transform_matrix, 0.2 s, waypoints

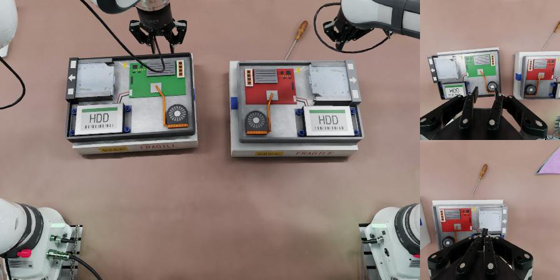R 477 -340 270, -5 -7 -100, 2 -100 7, 0. L 438 145 310, -4 -1 -100, -1 -100 1, 44. Camera -95 19 1042, 35 0 -94, 0 -100 0
right matrix: 0.999 0.019 -0.047 0.477 0.016 -0.998 -0.066 -0.340 -0.049 0.065 -0.997 0.270; gripper: 0.000
left matrix: 0.999 -0.014 -0.038 0.438 -0.015 -1.000 -0.013 0.145 -0.038 0.014 -0.999 0.310; gripper: 0.044

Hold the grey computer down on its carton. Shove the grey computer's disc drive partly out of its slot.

right matrix: 0.999 0.010 -0.051 0.466 0.006 -0.998 -0.060 -0.304 -0.051 0.059 -0.997 0.232
left matrix: 0.998 -0.033 -0.049 0.426 -0.033 -0.999 -0.017 0.070 -0.048 0.019 -0.999 0.272
